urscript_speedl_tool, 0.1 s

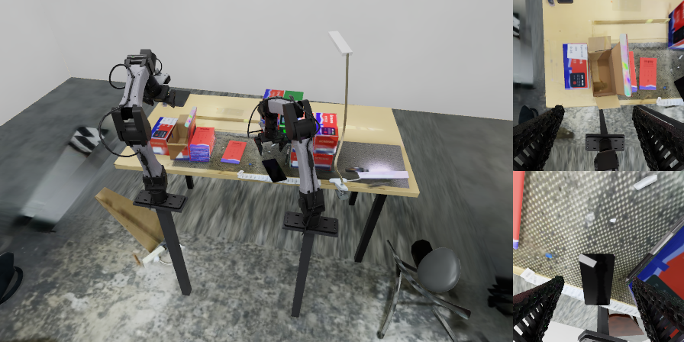R 64 911 1165, 0 100 0, 96 0 29, 94. L -392 676 1186, 9 90 43, 98 -1 -19, 94. Camera 976, 0 66 75, 100 0 0

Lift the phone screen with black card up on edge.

speedl(in_tool([-0.041, -0.006, 0.076, 0.00, 0.07, -0.02]), a=5) # right
rq_move(0) # right
speedl(in_tool([0.000, 0.000, 0.000, 0.00, 0.00, 0.00]), a=5) # left
rq_move(0) # left
